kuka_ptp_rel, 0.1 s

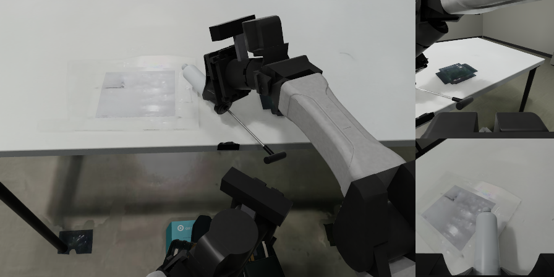R joints 19 140 131 -29 -22 -2, 574 15 67, 57 60 -57, 61 -77 -21, 34. L joints -50 94 43 42 -14 -3, 328 -84 81, 80 -58 -16, -59 -81 2, 0. Camera 65 33 639, 57 -1 -82, -1 -100 0

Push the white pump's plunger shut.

R: PTP_REL {A1 -0.26, A2 -0.12, A3 -0.10, A4 -0.02, A5 0.08, A6 0.85}
R: GRIP(21.8)
L: PTP_REL {A1 -0.28, A2 0.93, A3 0.27, A4 0.91, A5 0.14, A6 0.08}
